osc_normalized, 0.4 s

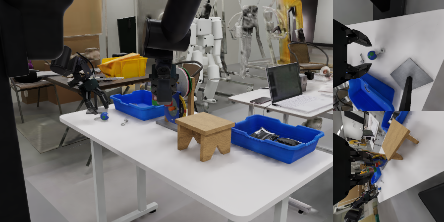R 348 -165 242, 50 58 -64, -75 66 0, 39. L 382 348 51, 24 -38 -89, 96 19 18, 67. Camera -436 -1059 540, 64 71 -30, 75 -67 -1

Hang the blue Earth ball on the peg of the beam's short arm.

[0.000, 0.000, 0.000, 0.000, 0.000, 0.000, 0.23, 0.022, -0.031, -0.086, 0.004, -0.003, -0.011, -0.30]
